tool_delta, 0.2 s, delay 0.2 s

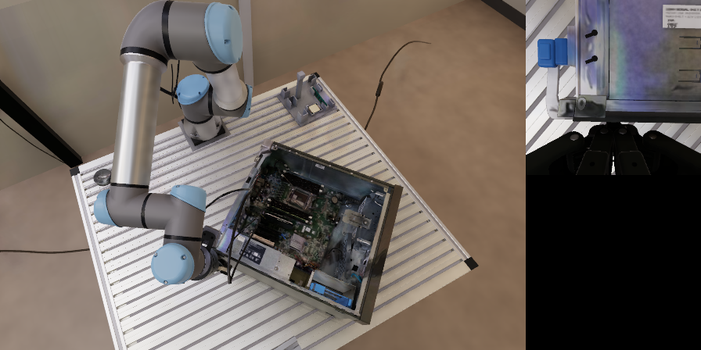R -134 872 179, 11 96 25, 91 0 -41, 0. Camera 997, 0 89 46, 100 0 0

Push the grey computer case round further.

R536488510498501507500
